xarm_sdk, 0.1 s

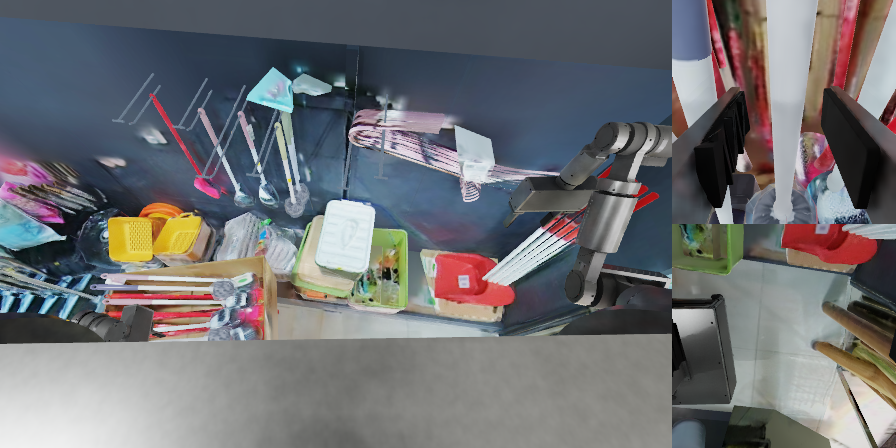R 462 -536 1081, -4 -1 -100, 0 -100 1, 96. L 219 599 702, -3 -14 -99, 99 13 -5, 34. Base. Camera 64 -2 1776, 50 -1 -87, -1 -100 0
right.set_servo_cartesian([461.9, -536.2, 1080.8, 179.3, 2.5, 0.1])
right.set_gripper_position(850)
left.set_servo_cartesian([219.0, 598.8, 702.5, -176.9, 8.0, 98.0])
left.set_gripper_position(305)
base.move(0.0, 0.0, 0.0)

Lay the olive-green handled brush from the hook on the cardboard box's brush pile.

right.set_servo_cartesian([462.0, -536.0, 1081.0, 179.3, 2.5, 0.0])
right.set_gripper_position(844)
left.set_servo_cartesian([219.4, 599.3, 702.5, -176.9, 8.0, 98.0])
left.set_gripper_position(295)
